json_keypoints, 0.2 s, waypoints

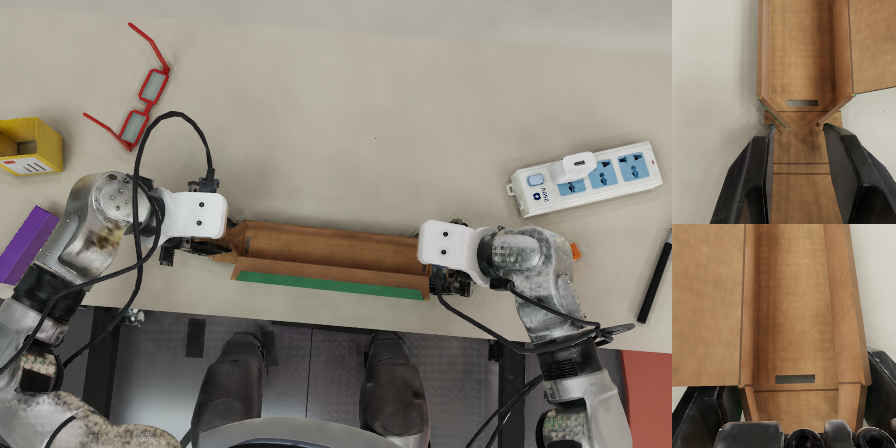R 261 -95 12, -3 68 -73, 100 2 -2, 51. L 255 142 29, 2 -62 -79, -100 -3 0, 27. Camera 132 -12 852, 19 3 -98, 14 -99 0
{"right": {"points": [264.9, -176.7, 100.0, 225.6, -96.0, 12.8, 296.5, -94.3, 11.3]}, "left": {"points": [253.3, 216.0, 123.7, 231.9, 141.4, 29.2, 278.7, 142.7, 29.2]}}

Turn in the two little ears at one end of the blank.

{"right": {"points": [264.9, -176.7, 100.0, 229.6, -95.9, 12.8, 292.4, -94.4, 11.4]}, "left": {"points": [252.5, 211.1, 123.0, 234.8, 136.0, 29.0, 274.2, 137.4, 28.7]}}
